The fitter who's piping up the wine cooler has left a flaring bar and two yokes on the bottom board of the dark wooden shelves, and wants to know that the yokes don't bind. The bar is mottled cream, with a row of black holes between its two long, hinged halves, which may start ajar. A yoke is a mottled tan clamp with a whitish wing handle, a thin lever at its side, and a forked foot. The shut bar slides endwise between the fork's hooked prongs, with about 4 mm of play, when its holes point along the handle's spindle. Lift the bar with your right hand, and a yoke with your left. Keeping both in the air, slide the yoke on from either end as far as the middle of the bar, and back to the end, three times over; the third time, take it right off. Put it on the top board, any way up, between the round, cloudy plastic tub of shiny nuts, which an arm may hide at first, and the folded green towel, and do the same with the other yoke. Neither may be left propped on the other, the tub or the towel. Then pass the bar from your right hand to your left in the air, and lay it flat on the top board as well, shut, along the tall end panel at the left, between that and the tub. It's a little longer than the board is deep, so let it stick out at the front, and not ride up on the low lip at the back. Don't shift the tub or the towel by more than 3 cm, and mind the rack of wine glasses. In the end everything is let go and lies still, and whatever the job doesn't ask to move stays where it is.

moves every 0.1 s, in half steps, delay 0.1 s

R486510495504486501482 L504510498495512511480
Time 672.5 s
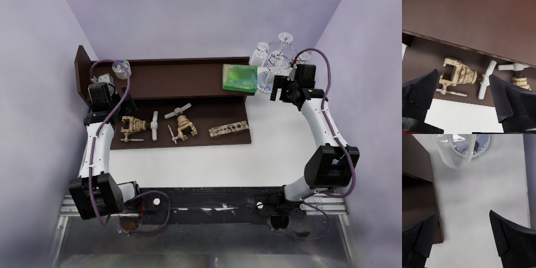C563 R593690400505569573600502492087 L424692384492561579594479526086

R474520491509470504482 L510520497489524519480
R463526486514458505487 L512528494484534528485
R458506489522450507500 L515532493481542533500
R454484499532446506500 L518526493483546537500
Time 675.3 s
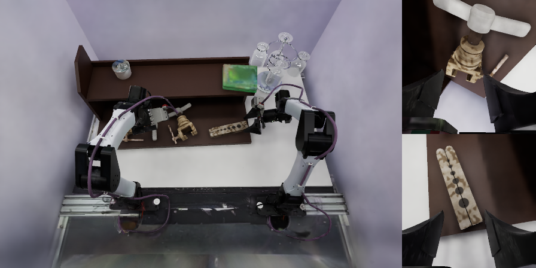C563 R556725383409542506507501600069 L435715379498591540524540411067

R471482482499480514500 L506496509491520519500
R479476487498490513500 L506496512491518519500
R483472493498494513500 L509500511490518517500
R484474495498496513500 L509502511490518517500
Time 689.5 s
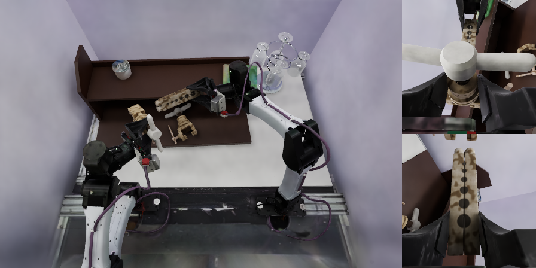C563 R493666381402509481485408535044 L464657342573505568524592468046

R501498496 L499490504507500500490
R500496497 L498494506
R501494498 L496496505
R501494498 L499498504
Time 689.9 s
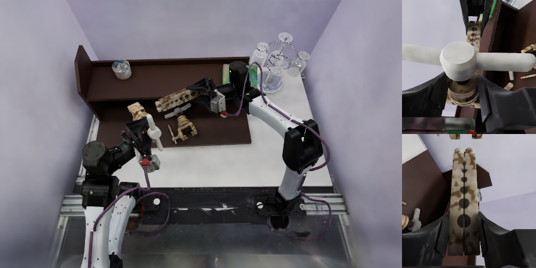C563 R493667381402509481485408536044 L464656342573503568523593471046

R501494498
R501494498
R501494498
R500494500
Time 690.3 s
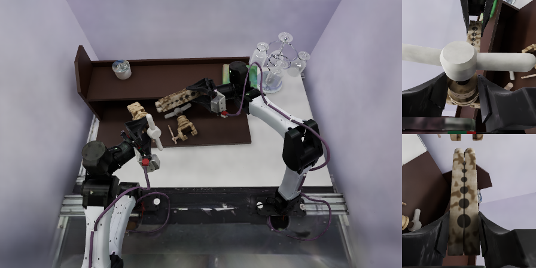C563 R493667380402509480485408536044 L464656343573503568523593471046

R500494500
R502496501
R502496501 L515500511
R502496501 L526504519503502500490
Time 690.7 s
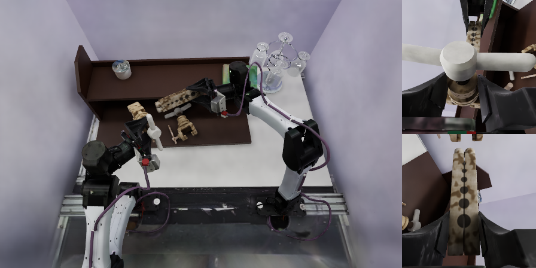C563 R493667380402508480485408535044 L464656343573503568523593471046

L530504524
L519502529501496498490
L502494534504486498490
L498486530508486496490
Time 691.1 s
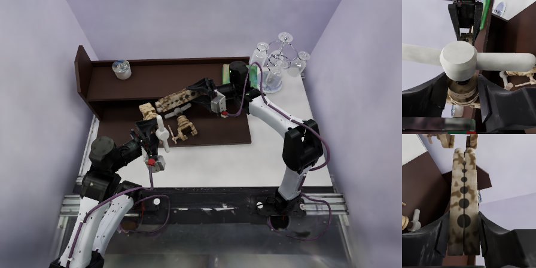C563 R493667380402508480485408535044 L471659344579506561519592466046

L501480523511490495490
L505480516511494495490
L507478515509494494490
L508476513509494494490
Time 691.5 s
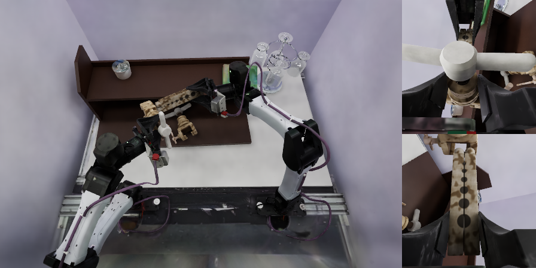C563 R493667380402508480485408535044 L472660347577507563519592466046

L506476512509494494490
L501476508509492494490
L495476506510492493490
L495476504510494493490
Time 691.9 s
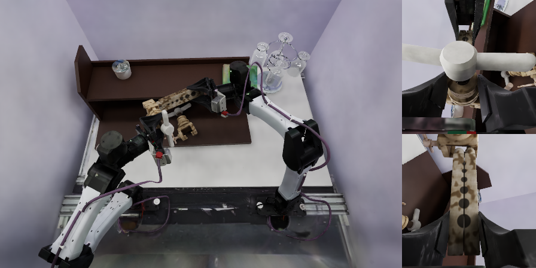C563 R493667380402508480485408535044 L474660348577508563519592466046

L493478502509494494490
L494478501508496493490
R497498498 L496478499508496493490
L496478502508496493490
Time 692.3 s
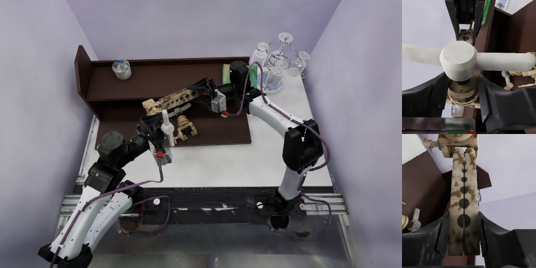C563 R493667380402508480485408535044 L474660349576507564519592467046

L498480503506498495490
L499480502506498495490
L500480500506500495490
L500480500506500495490
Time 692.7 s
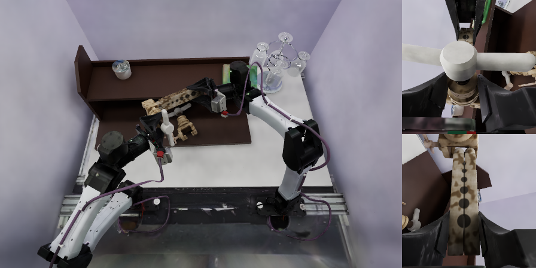C563 R493667380402508480485408535044 L474660349575507565520592467046

L500480500506500495490
L500480500508500496490
L501480498508502496490
L501476498509500494490
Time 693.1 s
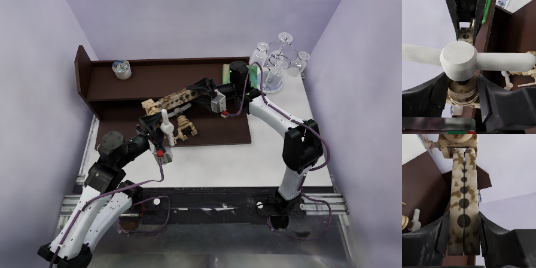C563 R493667380402508480485408535044 L474660349575507565520592466046

L501474496509500494490
L502470494512500494490
L502468494512500494490
L501472496512500494490
L498474499511498495490
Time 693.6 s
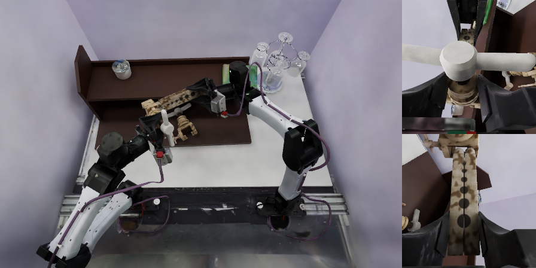C563 R493667380402508480485408535044 L474660348576506565521592467046

L497474500509498494490
L499476502509498494490
L499478502509500494490
L500478500509500494490
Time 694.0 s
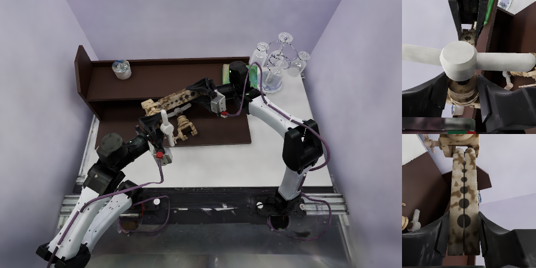C563 R493667380402508479485408535044 L474659348575505566521592468046

L500478500508500496490
L503480500508500496490
L502480501508500496490
L502480501508500496490
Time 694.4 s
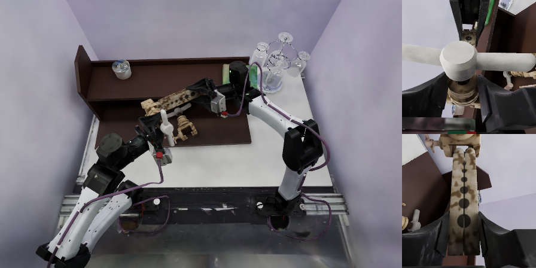C563 R493667380402508479485408535044 L474659348575505566522592468046

L500480503508500496490
L500480503508500496490
L502476501510500497490
L503474500511500495490
L503470500514500495490
L501466498514498495490
L500468500514498495490
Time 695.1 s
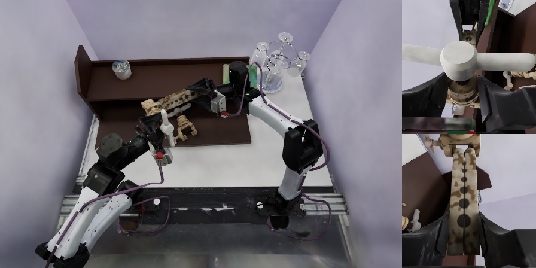C563 R493667380402508479485408535044 L474659348575504566522592469046

L500470500514498495490
L497470500512498497490
L496472502512498497490
L497474500512498497490
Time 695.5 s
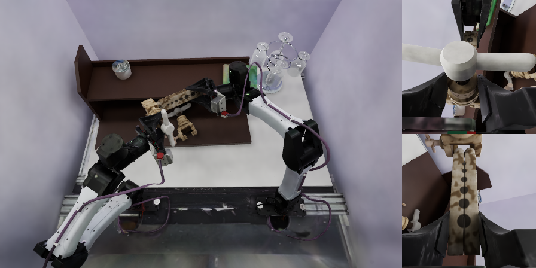C563 R493667380402508479485408535044 L474658348575504566522593469046

L497474500512498497490
L500474500512500497490
L500474500512500497490
L500474500511500495490
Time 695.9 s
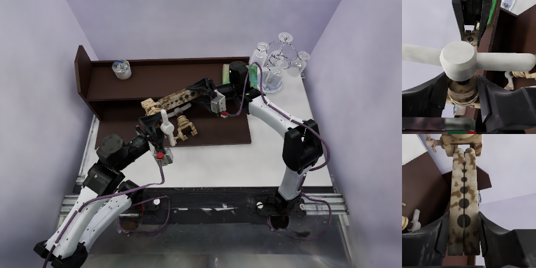C563 R493667380402508479485408535044 L474658348575503566522593470046

L500476500511500495490
L500476500508500496490
L500476500508500496490
L500476500508500496490
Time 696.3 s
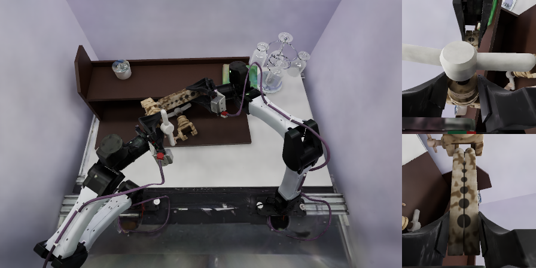C563 R493667380402508479485408535044 L474657348575503566522593471046

L500478500508500496490
L505478504508500496490
L510478507509500494490
L511478505509500494490
L512474507509500494490
L513478509508498493490
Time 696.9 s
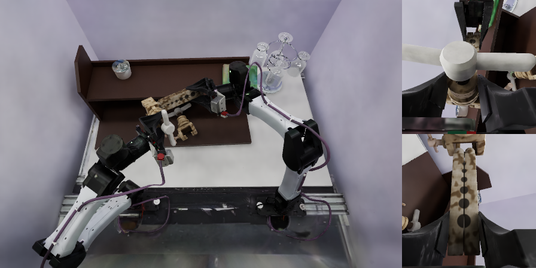C563 R493667380402508479485408535044 L475656348575501566522594472046

L512482511506498495490
L513482509506498495490
L515478506508498493490
L514478505508500493490
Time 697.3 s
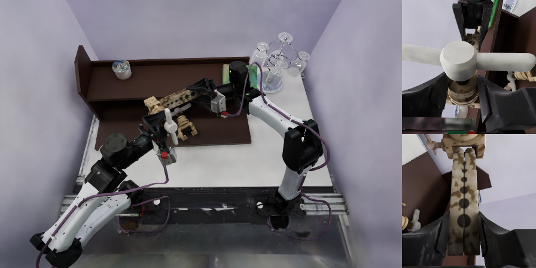C563 R493667380402508479485408535044 L477657349575503566521593472046

L511476508508498493490
L513476509508500493490
L516478509508500493490
L515478511509504491490
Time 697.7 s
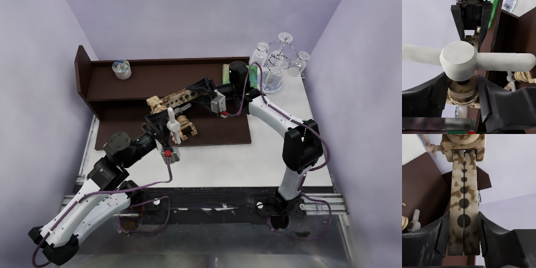C563 R493666380402508479485408535044 L479657350575503566521594472046

L513476512510508490490
L515476513511514488490
L517478507510516490490
L516480502509514491490
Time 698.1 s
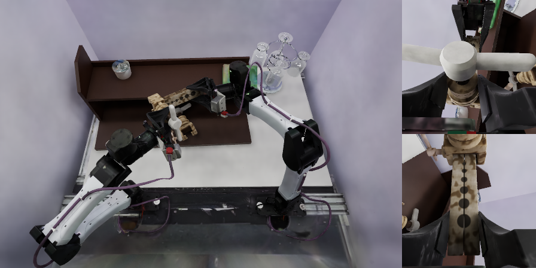C563 R493666381402508480485407535044 L480657353575502566522594472046

L515478493509512491490
R501502496 L512480494509510491490
R501502496 L508480496507508490490
L508480496507506490490
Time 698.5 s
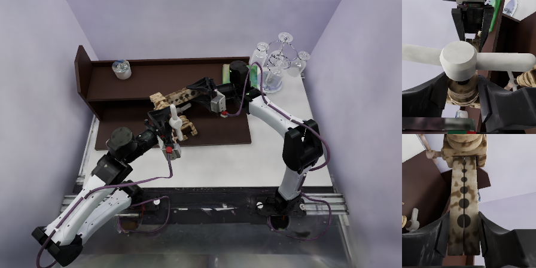C563 R493666381402508481485407535044 L481657353577502564521594472046

L506480495506506492490
R500502497 L505480496506504492490
L505480496506504492490
L504480498508502493490
